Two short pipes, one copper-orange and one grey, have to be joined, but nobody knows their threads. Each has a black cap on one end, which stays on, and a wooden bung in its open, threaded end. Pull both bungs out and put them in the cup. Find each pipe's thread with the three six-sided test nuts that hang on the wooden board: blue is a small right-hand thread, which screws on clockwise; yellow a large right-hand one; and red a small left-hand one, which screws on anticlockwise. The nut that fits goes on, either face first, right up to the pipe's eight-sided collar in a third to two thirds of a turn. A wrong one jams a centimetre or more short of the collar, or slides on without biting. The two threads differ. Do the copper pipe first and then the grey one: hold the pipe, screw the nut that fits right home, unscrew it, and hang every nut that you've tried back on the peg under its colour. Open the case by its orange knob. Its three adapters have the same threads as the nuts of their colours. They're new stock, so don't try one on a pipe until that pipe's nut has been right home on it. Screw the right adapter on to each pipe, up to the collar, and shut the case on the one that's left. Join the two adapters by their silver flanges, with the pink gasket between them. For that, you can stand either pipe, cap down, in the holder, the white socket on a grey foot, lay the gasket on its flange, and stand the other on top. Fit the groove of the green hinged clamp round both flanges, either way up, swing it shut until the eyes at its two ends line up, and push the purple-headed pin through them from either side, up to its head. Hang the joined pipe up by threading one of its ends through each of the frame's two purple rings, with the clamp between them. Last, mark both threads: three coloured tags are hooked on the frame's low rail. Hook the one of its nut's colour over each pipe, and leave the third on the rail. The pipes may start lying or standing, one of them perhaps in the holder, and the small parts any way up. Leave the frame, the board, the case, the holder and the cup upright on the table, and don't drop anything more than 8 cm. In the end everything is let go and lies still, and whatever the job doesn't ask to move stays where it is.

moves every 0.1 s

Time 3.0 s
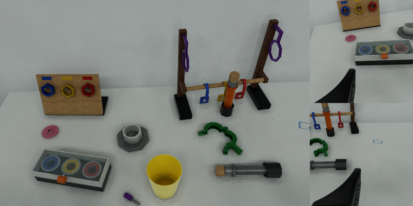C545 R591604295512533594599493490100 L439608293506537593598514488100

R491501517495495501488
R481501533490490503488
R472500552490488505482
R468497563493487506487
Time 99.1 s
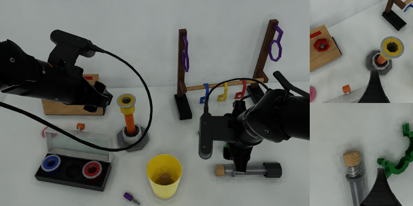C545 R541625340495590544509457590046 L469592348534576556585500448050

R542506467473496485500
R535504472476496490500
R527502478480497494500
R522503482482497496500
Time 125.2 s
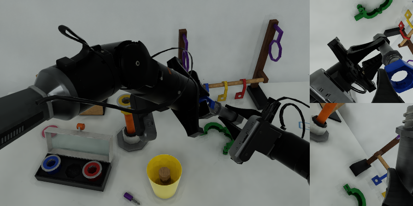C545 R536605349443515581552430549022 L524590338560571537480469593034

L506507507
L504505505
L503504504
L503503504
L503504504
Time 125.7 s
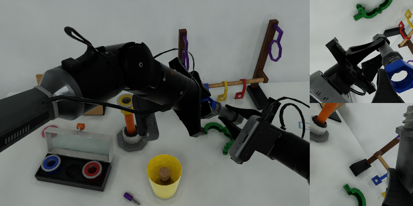C545 R536605349443515581552430549022 L524591339560570537480468593034

L503504504
L502503503
L501502501
hold
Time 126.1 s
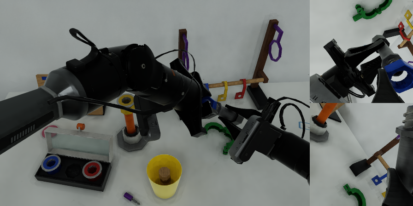C545 R536605349443515581552430549022 L525592339560570537480468593034

hold
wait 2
L502502501
L503505502
L505505502
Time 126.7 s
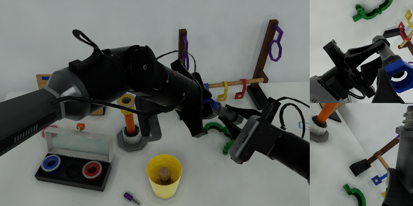C545 R536605349443515581552430549022 L525593340560570538480468593034

L505505503
L504502502
L502501501
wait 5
L501501501507507504490
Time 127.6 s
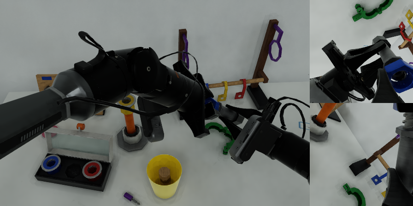C545 R536605349443515581552430549022 L526594340560570538480467592034

L501502501513514508490
L501502501524527515490
L501503500532536521490
L500503500537541524490
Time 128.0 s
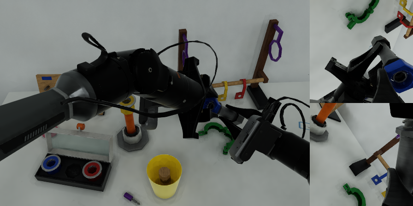C545 R536605349443515581552430549022 L527594341561570538513444582034

L499502500540543525490
L498501500540543525490
L498502501540543525490
L497502501540543525490
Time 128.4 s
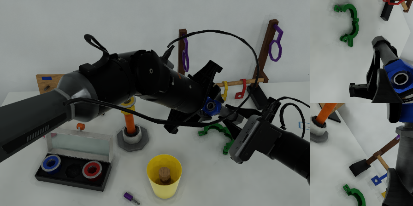C545 R536605349443514581552430549022 L528595341561570537562429533034

L497502501540543524490
L497502502540543524490
L497502502540542524490
L498502502540542524490
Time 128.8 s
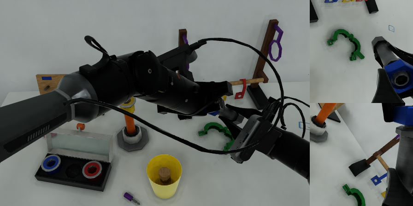C545 R536605349443514581552430549022 L528595341562570536579448468034

L497501502540542524490
L498501502540542524490
L498501502539542525490
L498501502539542525490
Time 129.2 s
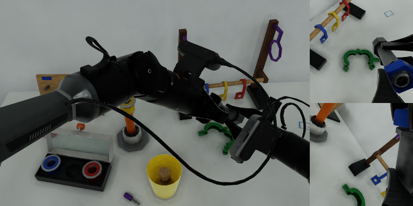C545 R536605349444514581552430549022 L528596341561570537558492419034

L498501502539543525490
L498500501539543524490
L498500501538542524490
L499500500535539522490
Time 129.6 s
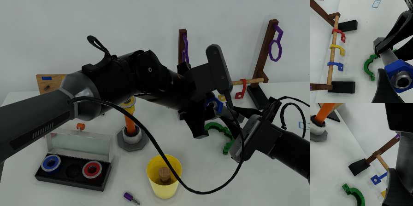C545 R536605349444515581552430549022 L528596342561570537508540409034

L500500499532536520490
L499500500528531518490
L499500499525528516490
L500499499520523514490
